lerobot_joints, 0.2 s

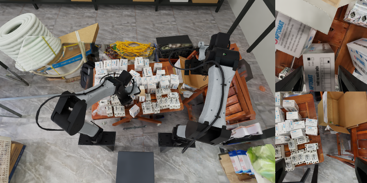R joints -14 77 99 -84 -5 -11, 274 -281 314, 48 -3 -88, -2 -100 2, 98. L joints -32 83 50 -44 7 29, 225 63 66, 12 -23 -97, -89 -46 0, 50. Camera -154 -7 869, 48 1 -88, 2 -100 0
{"right_j1.pos": -13.6, "right_j2.pos": 76.6, "right_j3.pos": 98.8, "right_j4.pos": -83.8, "right_j5.pos": -5.0, "right_j6.pos": -11.1, "right_grip.pos": 100, "left_j1.pos": -32.2, "left_j2.pos": 82.8, "left_j3.pos": 49.9, "left_j4.pos": -44.0, "left_j5.pos": 7.5, "left_j6.pos": 29.4, "left_grip.pos": 50}

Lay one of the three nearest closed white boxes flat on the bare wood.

{"right_j1.pos": -13.6, "right_j2.pos": 76.6, "right_j3.pos": 98.8, "right_j4.pos": -83.8, "right_j5.pos": -5.0, "right_j6.pos": -11.1, "right_grip.pos": 100, "left_j1.pos": -32.3, "left_j2.pos": 83.9, "left_j3.pos": 49.9, "left_j4.pos": -43.6, "left_j5.pos": 7.0, "left_j6.pos": 28.3, "left_grip.pos": 50}
